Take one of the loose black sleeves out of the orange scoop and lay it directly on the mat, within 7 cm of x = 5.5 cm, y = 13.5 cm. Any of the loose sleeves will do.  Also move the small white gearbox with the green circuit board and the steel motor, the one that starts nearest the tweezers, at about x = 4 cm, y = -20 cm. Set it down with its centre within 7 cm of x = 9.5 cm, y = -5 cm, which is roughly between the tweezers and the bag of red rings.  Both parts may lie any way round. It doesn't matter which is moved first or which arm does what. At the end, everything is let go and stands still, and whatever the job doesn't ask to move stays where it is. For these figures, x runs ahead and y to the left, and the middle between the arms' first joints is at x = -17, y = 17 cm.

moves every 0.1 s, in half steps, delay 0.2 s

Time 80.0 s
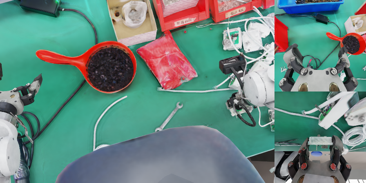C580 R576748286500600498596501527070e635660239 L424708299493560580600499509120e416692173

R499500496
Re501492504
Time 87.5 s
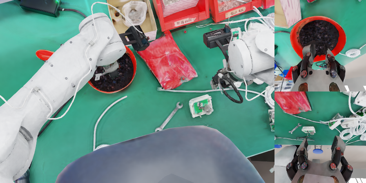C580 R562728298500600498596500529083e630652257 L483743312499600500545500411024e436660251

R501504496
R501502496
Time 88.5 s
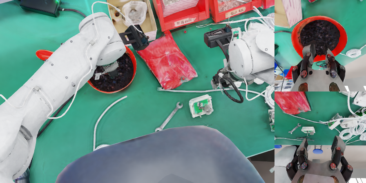C580 R562728298501600498596500529083e630651257 L483743313500600500546501411024e437660251

L501516498e506486508
L501514498e504484507
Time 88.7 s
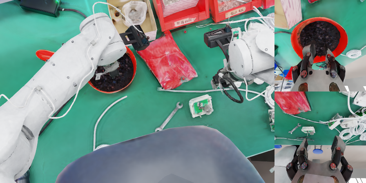C580 R562728298501600498596500529083e630651257 L483744313500600500546501411024e437660251

L493510504
L499512502
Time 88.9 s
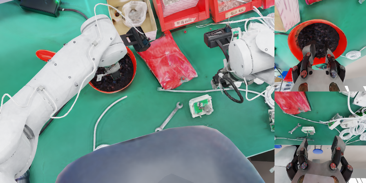C580 R562728298500600498596500529083e630651257 L483746312500600500545500411024e438659252

L500512500
L501514498
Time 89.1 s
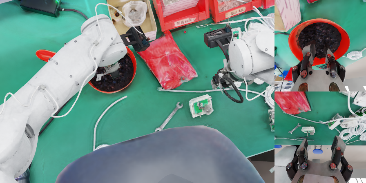C580 R562728298500600498596500529083e630651257 L483747313500600500546501411024e438659252

L499516498
L499516498e505494504
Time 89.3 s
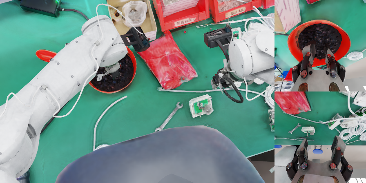C580 R562728298500600498596500529083e630651257 L483748313500600500546501411024e439659252

L499514498e505492505
L496508501
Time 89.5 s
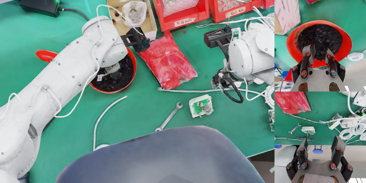C580 R562728298500600498596500529083e630651257 L484750312500600500546500411024e440659252

L496508501
L496510499
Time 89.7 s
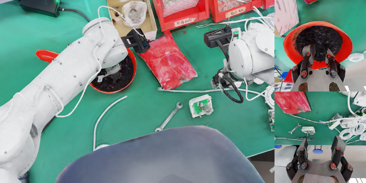C580 R562728298500600498596500529083e630651257 L484750313500600500545500411024e440658253

L500500500
L500500500
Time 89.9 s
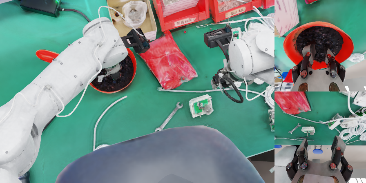C580 R562728298500600498596500529083e630651257 L484751313500600500545500411024e440658253

hold
hold
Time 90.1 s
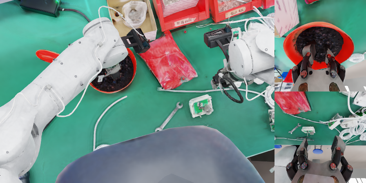C580 R562728298500600498596500529083e630651257 L484751313499600500545501411024e440658253

L498502499500500500476
L498502499500500500476
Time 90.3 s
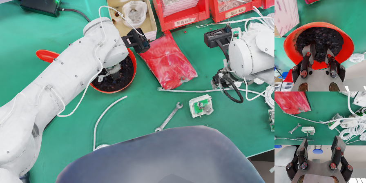C580 R562728298500600498596500529083e630651257 L484751313499600500545501411024e441658253

L499502498500500500486
hold
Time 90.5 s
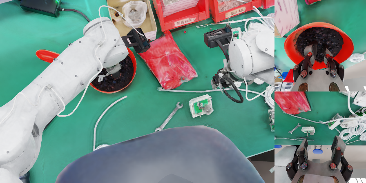C580 R562728298500600498596500529083e630651257 L484751313500600500545501411005e441658253

hold
hold
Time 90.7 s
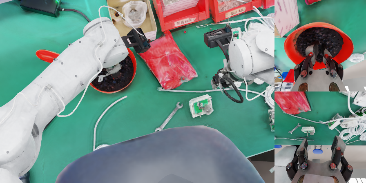C580 R562728298500600498596500529083e630651257 L484751313500600500545501411005e440658253

L500482500
L500464500
L501424502
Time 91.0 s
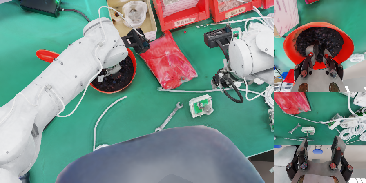C580 R562728298500600498596500529083e630651257 L483750312499600500545500411005e440658253

L503398505
L504428507
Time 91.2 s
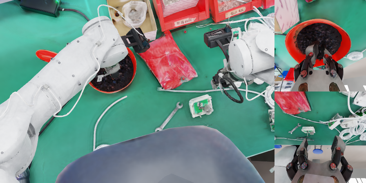C580 R562728298500600498596500529083e630651257 L483745312499600499546500411005e437655253

L505472505
L502496499
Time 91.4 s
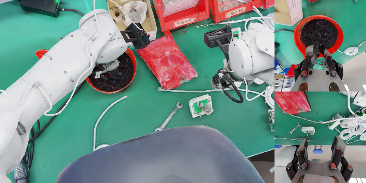C580 R562728298500600498596500529083e630651257 L483736313499600501545501411005e435653253

hold
hold
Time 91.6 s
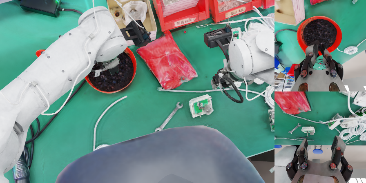C580 R562728298500600498596500529083e630651257 L483736313499600500545501411005e434652254

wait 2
L510494480
L518490457
L525488440
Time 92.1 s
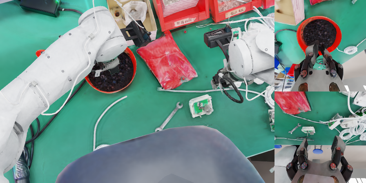C580 R562728298500600498596500529083e630651257 L484735311499600500546501411005e433652253

L527488433e470476496
L525488432e475468499
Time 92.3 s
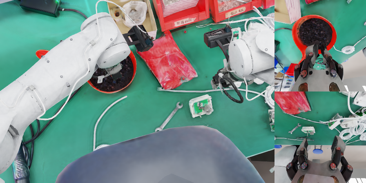C580 R562728298500600498596500529083e630651257 L486734306499600501546501411005e431651253

L520492435
L522498434
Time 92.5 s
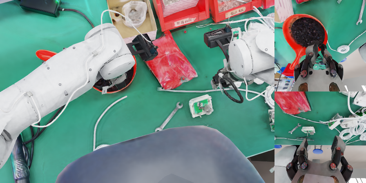C580 R562728298500600498596500529083e630651257 L489733299500600500546500411005e428649252

L525502432
L522518435e498488501
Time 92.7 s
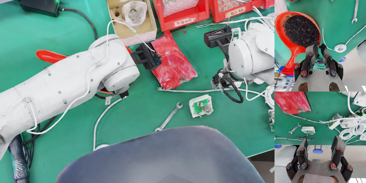C580 R562728298500600498596500529083e630651257 L491732293500600501546501411005e426648252

L522532435e503490503
L518534443
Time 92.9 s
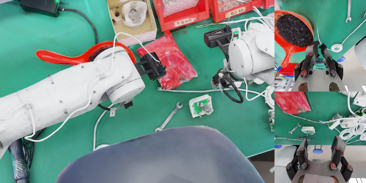C580 R562728298500600498596500529083e630651257 L494733286500600500546500411005e426647252

L520538443
L520544441
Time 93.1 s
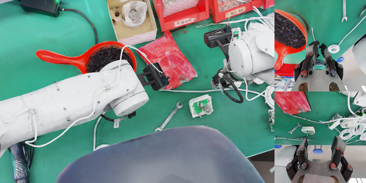C580 R562728298500600498596500529083e630651257 L496736281499600501546501411005e426647252

L518536451
L516540457e514510502
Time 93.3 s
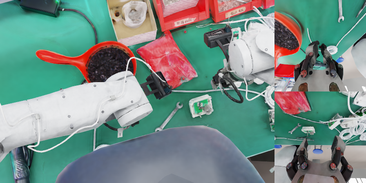C580 R562728298500600498596500529083e630651257 L497740275499600501546501411005e427649252

L517548461e518514503
L508534469
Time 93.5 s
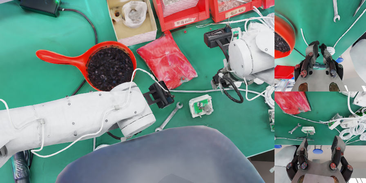C580 R562728298500600498596500529083e630651257 L499744272500600501546501411005e428651252

L506534477
L507538483
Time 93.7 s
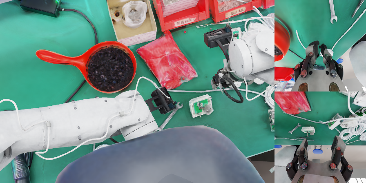C580 R562728298500600498596500529083e630651257 L500748268499600500546500411005e429652252

L505534481
L506528487
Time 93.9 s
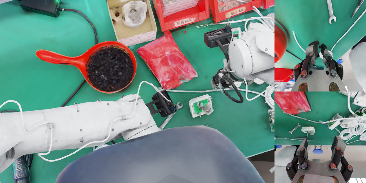C580 R562728298500600498596500529083e630651257 L501751267500600501546501411005e430654252

L504526493
L502526492
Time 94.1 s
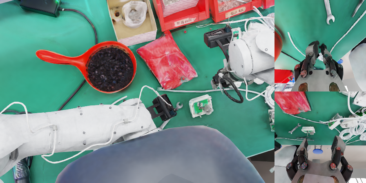C580 R562728298500600498596500529083e630651257 L501754265500600500546501411005e431656251

L502520494
L504518495
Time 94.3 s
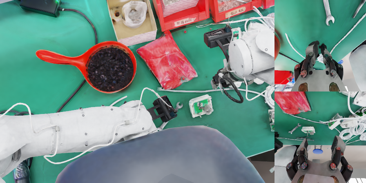C580 R562728298500600498596500529083e630651257 L501756265500600500546501411005e432657251

L503516497
L501518496
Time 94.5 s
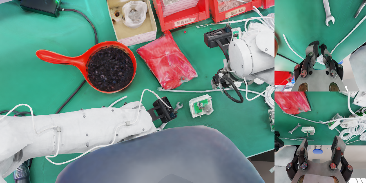C580 R562728298500600498596500529083e630651257 L501757264500600500546500411005e432658251

L501518496
L501516496
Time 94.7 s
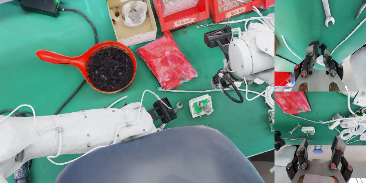C580 R562728298500600498596500529083e630651257 L502758264500600500546501411005e433658251

L503510497
L502504499
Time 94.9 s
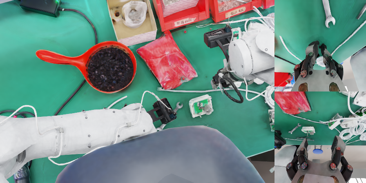C580 R562728298500600498596500529083e630651257 L502760264499600500546500411005e433659250

hold
hold
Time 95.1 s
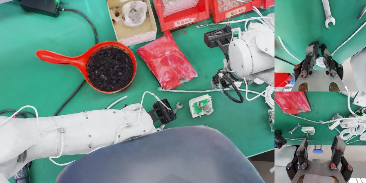C580 R562728298500600498596500529083e630651257 L502761264499600500546500411005e433660250

hold
L500502500500500500520
L500502500500500500520
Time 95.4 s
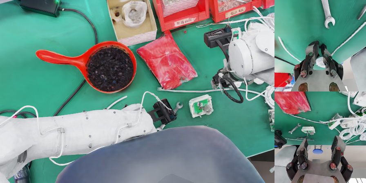C580 R562728298500600498596500529083e630651257 L502761264499600500546500411005e433660250

L501502498500500500516
hold
